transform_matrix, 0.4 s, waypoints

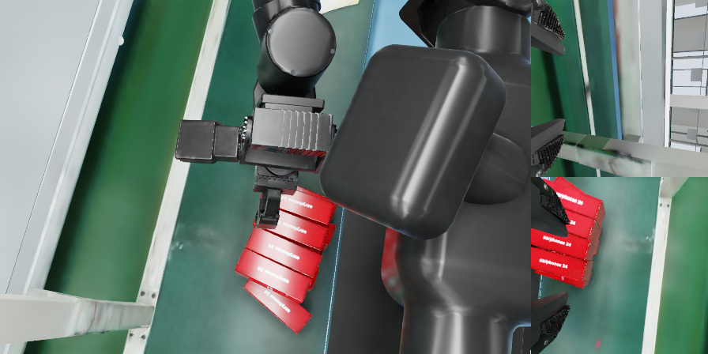R 222 -25 204, 11 1 -99, 11 -99 0, 73. L 374 339 279, 93 -24 -27, -25 -97 2, 82. Camera 183 174 994, 5 -26 -96, -98 -19 0
right matrix: 0.987 0.111 0.115 0.222 0.110 -0.994 0.012 -0.025 0.115 0.001 -0.993 0.204; gripper: 0.073
left matrix: 0.266 -0.246 0.932 0.374 -0.048 -0.969 -0.242 0.339 0.963 0.020 -0.269 0.279; gripper: 0.082

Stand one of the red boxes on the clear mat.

right matrix: 0.991 -0.075 0.106 0.244 -0.074 -0.997 -0.012 -0.038 0.107 0.004 -0.994 0.161; gripper: 0.061
